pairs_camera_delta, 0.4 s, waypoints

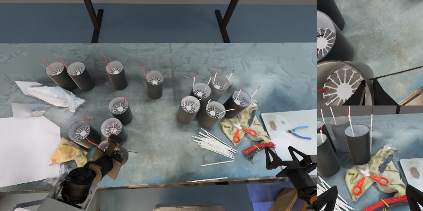R 461 169 592, -5 -67 74, 100 0 6, 90. L -153 187 600, 26 -8 96, 88 44 -20, 10. Camera 795, 3 -44 -90

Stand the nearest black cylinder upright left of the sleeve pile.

R: position x=+0 y=-2 z=-2 grip=-1 | L: position x=+86 y=+17 z=-8 rotation rx=-0.8 ry=+12.8 rz=+24.4 grip=-10
